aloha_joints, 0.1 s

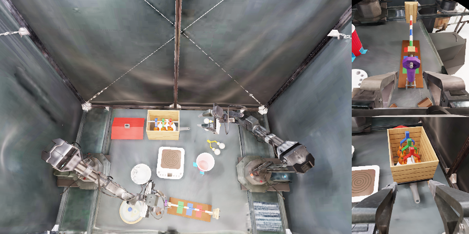R joints -57 -12 42 86 45 -109, 242 -135 222, 12 91 -41, 99 -13 0, 44. L joints -29 -1 39 92 17 -105, -171 46 139, -13 -81 -57, -99 16 0, 46. Camera -226 7 1233, 43 -1 -90, 2 -100 2
[-0.511, -0.019, 0.677, 1.606, 0.292, -1.826, 0.67, -1.000, -0.215, 0.735, 1.501, 0.785, -1.906, 0.64]

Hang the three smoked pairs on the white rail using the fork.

[-0.502, 0.021, 0.657, 1.646, 0.282, -1.859, 0.65, -1.000, -0.215, 0.735, 1.501, 0.785, -1.906, 0.65]
